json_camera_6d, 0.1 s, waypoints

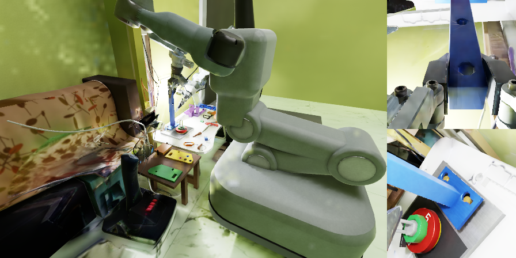R -114 -126 1251, -50 81 -30, -29 17 94, 101. L -135 -200 1117, -24 78 58, -51 40 -76, 24. Camera 567, -1 -89 -46
{"right": {"position": [-0.114, -0.126, 1.251], "rotation": [-0.814, -0.562, -0.148, -0.291, 0.172, 0.941], "gripper": 0.101}, "left": {"position": [-0.135, -0.200, 1.117], "rotation": [0.822, 0.483, -0.301, -0.515, 0.405, -0.756], "gripper": 0.024}}

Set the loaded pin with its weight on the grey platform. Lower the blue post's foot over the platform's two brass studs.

{"right": {"position": [-0.113, -0.126, 1.251], "rotation": [-0.814, -0.559, -0.157, -0.296, 0.167, 0.941], "gripper": 0.101}, "left": {"position": [-0.132, -0.198, 1.116], "rotation": [0.819, 0.480, -0.315, -0.524, 0.399, -0.752], "gripper": 0.000}}
